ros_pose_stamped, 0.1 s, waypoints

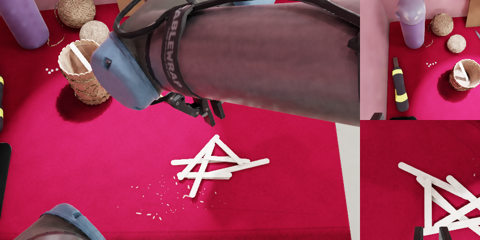R 370 8 87, -25 -23 -94, -67 74 0, 17. L 370 364 409, 45 -1 -89, 3 -100 3, 88. Camera -1 -2 700, 50 9 -86, 5 -100 -8
right_pose: {position: {x: 0.3703, y: 0.0077, z: 0.0871}, orientation: {x: 0.352, y: -0.920, z: 0.064, w: 0.161}}
right_gripper: {position: 0.0170}
left_pose: {position: {x: 0.3705, y: 0.3644, z: 0.4094}, orientation: {x: 0.972, y: 0.017, z: 0.233, w: 0.009}}
left_gripper: {position: 0.0875}

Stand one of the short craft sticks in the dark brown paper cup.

right_pose: {position: {x: 0.3584, y: -0.0028, z: 0.0538}, orientation: {x: 0.354, y: -0.920, z: 0.063, w: 0.159}}
right_gripper: {position: 0.0167}
